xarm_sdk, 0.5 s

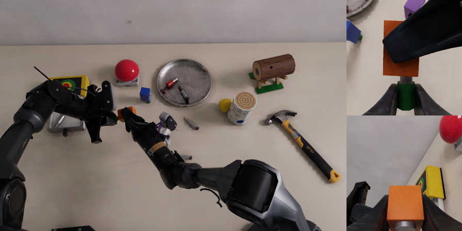R 347 128 156, 81 59 -8, 9 -25 -96, 28. L 335 179 147, 14 -45 -88, -99 -15 -8, 16. Camera 1 1 876, 43 0 -90, -2 -100 0
right.set_servo_cartesian([347.1, 127.8, 156.2, -94.7, -14.9, -52.7])
right.set_gripper_position(238)
left.set_servo_cartesian([335.5, 178.8, 147.4, -175.1, -27.9, -83.5])
left.set_gripper_position(140)

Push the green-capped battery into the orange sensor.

right.set_servo_cartesian([344.5, 130.2, 156.1, -94.9, -15.1, -51.6])
right.set_gripper_position(144)
left.set_servo_cartesian([332.3, 167.6, 149.3, -176.2, -29.5, -83.7])
left.set_gripper_position(11)
